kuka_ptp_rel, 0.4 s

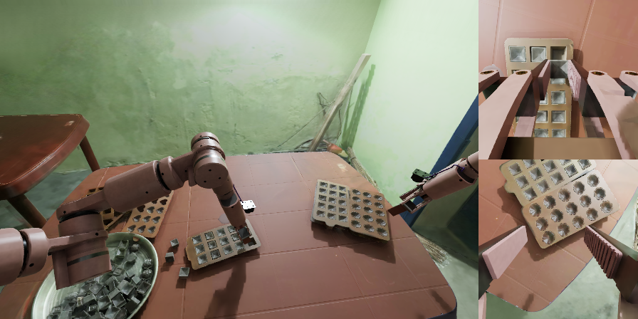R joints -73 44 124 -108 71 120 -20, 500 -442 140, 32 26 -91, 64 -77 1, 69. L joints -145 -111 140 -69 -34 93 -8, 457 -10 64, 9 -24 -97, -93 -36 1, 22. Torso joints 40. Base. Camera 53 2 618, 81 0 -58, 0 -100 0

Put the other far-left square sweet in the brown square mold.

R: GRIP(68.9)
L: PTP_REL {A1 -2.05, A2 -2.99, A3 -0.05, A4 8.52, A5 0.33, A6 -4.76, A7 2.21}
L: GRIP(14.2)
